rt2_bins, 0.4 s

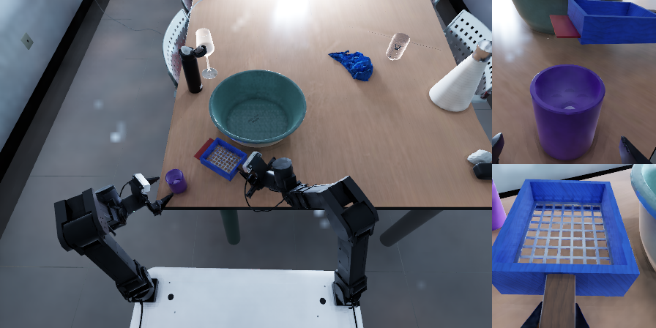R 387 4 78, 51 77 -38, 84 -54 2, 20. L 332 296 57, 67 -71 -24, -73 -69 2, 86. Camera -127 -28 980, 52 3 -85, 2 -100 -2

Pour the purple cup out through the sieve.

0 116 128 169 127 129 130 255 141 114 118 124 124 128 1
